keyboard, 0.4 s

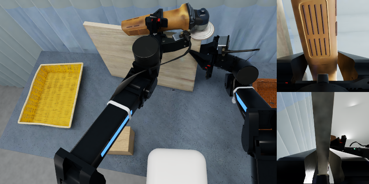R 87 572 433, -90 -34 29, -31 0 -95, 17. L -10 448 467, 22 0 98, 6 -100 -2, 50. Camera 881, -15 88 44, 99 17 0

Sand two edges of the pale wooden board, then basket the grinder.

R> a1 f3 l1 x17 L> d2 f2 x44
